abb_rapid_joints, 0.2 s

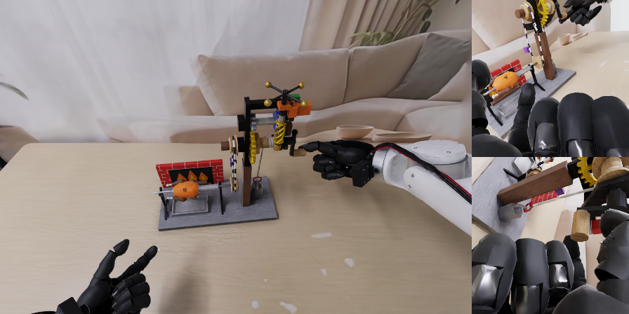R joints -45 -41 31 -69 61 15 21, 576 -167 211, 23 95 22, -55 -6 83, 33, tips -16 -128 203, 4 -172 206, -4 -123 119, -5 -129 104, 21 -117 97. L joints 130 -70 -95 -124 -90 38 17, 352 168 183, 92 -20 34, 16 -59 -79, 43, tips -25 131 205, -2 178 197, -4 127 108, 4 136 94, 15 128 80. Camera 161 -10 622, 70 1 -72, 0 -100 -1
T_ROB_R: MoveAbsJ [-45.1,-40.8,31.1,-68.7,60.7,14.6,21.5], vmax, fine, tool0;
T_ROB_R: g_MoveTo 33.3;
T_ROB_R: Set_thumb [-15.7,-127.8,202.7];
T_ROB_R: Set_index [3.8,-172.1,205.5];
T_ROB_R: Set_middle [-3.8,-123.5,119.5];
T_ROB_R: Set_ring [-4.6,-128.5,103.8];
T_ROB_R: Set_little [20.7,-117.4,96.6];
T_ROB_L: MoveAbsJ [130.0,-70.5,-95.5,-123.5,-90.0,37.5,16.7], vmax, fine, tool0;
T_ROB_L: g_MoveTo 42.6;
T_ROB_L: Set_thumb [-24.9,131.2,205.1];
T_ROB_L: Set_index [-1.9,177.6,197.4];
T_ROB_L: Set_middle [-3.9,127.3,107.5];
T_ROB_L: Set_ring [4.4,135.9,94.0];
T_ROB_L: Set_little [14.8,127.9,80.2];

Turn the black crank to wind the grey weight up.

T_ROB_R: MoveAbsJ [-44.8,-41.5,31.1,-68.9,60.7,15.2,20.8], vmax, fine, tool0;
T_ROB_R: g_MoveTo 32.7;
T_ROB_R: Set_thumb [-15.6,-127.6,202.7];
T_ROB_R: Set_ring [-4.8,-128.7,103.8];
T_ROB_R: Set_little [20.5,-117.5,96.5];
T_ROB_L: g_MoveTo 45.3;
T_ROB_L: Set_thumb [-24.2,131.4,205.1];
T_ROB_L: Set_index [-1.6,177.1,197.1];
